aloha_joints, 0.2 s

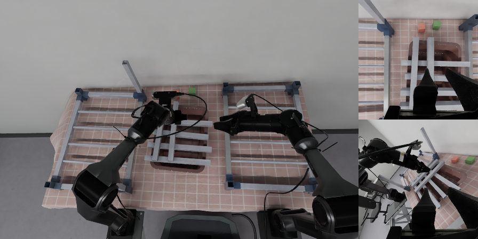R joints 5 86 -58 73 63 -63, 308 -81 257, 22 88 -42, 66 -45 -61, 49. L joints -30 99 -85 9 59 -32, 366 100 188, 37 -9 -93, -9 -99 6, 45. Camera 5 -2 941, 42 9 -90, 0 -100 -9
[-0.524, 1.725, -1.481, 0.158, 1.033, -0.554, 0.45, 0.094, 1.493, -1.017, 1.272, 1.099, -1.095, 0.49]

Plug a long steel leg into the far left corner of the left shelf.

[-0.526, 1.739, -1.484, 0.162, 1.038, -0.557, 0.44, 0.094, 1.493, -1.017, 1.272, 1.099, -1.095, 0.50]
